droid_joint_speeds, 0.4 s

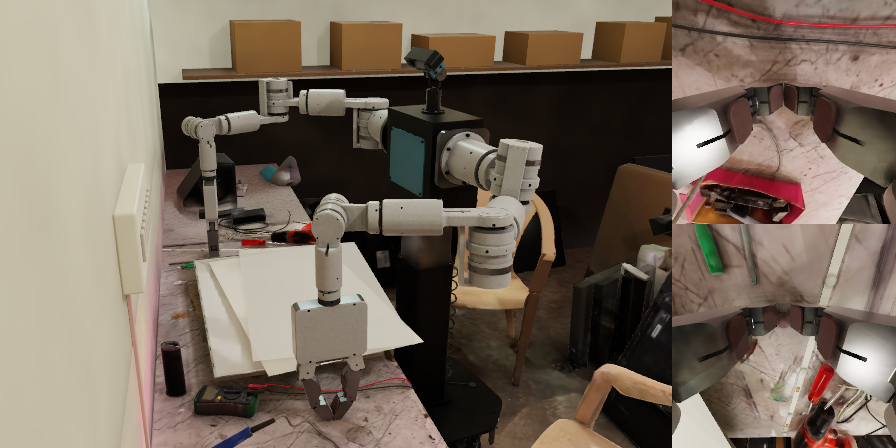R joints 0 61 -1 -46 91 89 29, 606 -437 7, 0 0 -100, -25 -97 0, 25. L joints -6 43 8 -76 -95 88 68, 553 562 4, -1 0 -100, -99 14 1, 15. Torso joints 169. Base. Camera 975 1635 876, -35 -87 -34, -93 37 0

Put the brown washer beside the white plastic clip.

[0.01, 0.00, 0.01, 0.01, 0.00, 0.02, -0.01, 0.75, 0.00, 0.00, 0.00, 0.00, 0.00, 0.00, 0.00, 0.85, 0.000, 0.000, 0.000, 0.000]
